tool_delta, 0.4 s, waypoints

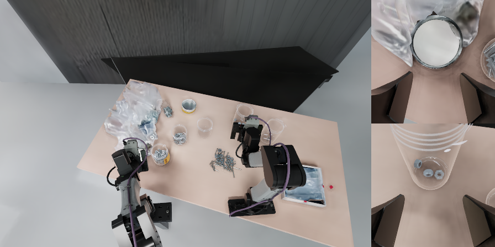R 286 888 513, 12 33 94, 99 -1 -13, 87. L -259 915 343, -7 69 72, 99 -1 11, 71. Camera 954, -2 85 53, 100 2 0

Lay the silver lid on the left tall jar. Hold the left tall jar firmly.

R528498509499521501501 L510499503500506502499
